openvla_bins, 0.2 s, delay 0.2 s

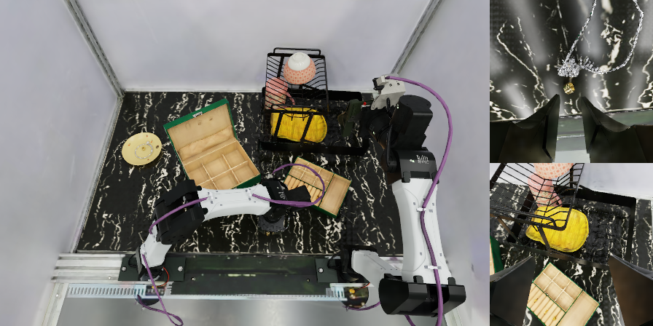R 298 -127 770, -19 -65 74, 98 -15 11, 84. L 78 217 933, 3 36 93, 98 15 -9, 24. Camera 951, -1 -50 -86

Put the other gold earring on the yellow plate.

128 128 128 128 128 128 255 128 131 133 128 128 128 72
